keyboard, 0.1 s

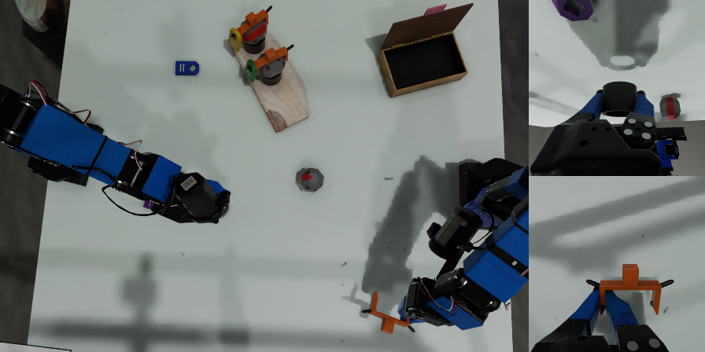R 194 646 -87, -21 93 -29, -93 -10 35, 4. L -76 674 63, 63 72 -28, 40 1 92, 37. Camera 722, 0 99 16, 100 0 0

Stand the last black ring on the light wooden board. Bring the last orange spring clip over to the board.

R> d1 x4 L> f1 w15 q3 x37
